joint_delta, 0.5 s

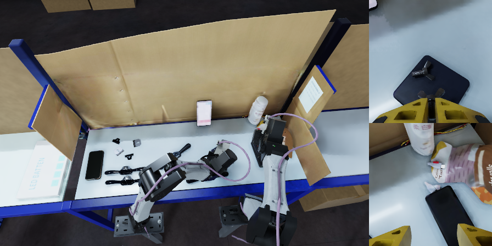R joints -22 58 49 -37 0 0, 276 -341 187, 65 -26 -72, -38 -93 0, 37. L joints -65 114 63 4 -32 -27, 277 -166 49, 72 -31 -62, -42 -91 -3, 6. Camera -158 28 970, 57 -3 -82, -8 -100 -2

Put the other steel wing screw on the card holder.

R500500500500500500501 L503523488557502502494
